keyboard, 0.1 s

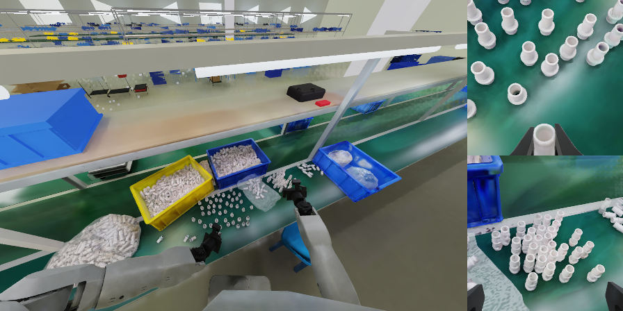R 378 752 438, 10 44 89, 99 -17 -3, 89. L -81 889 197, 36 71 61, 89 -7 -44, 15. Base. Camera 980, 0 72 69, 100 -1 0

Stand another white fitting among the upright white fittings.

L> d13 w8 i3 e1 l1 x15
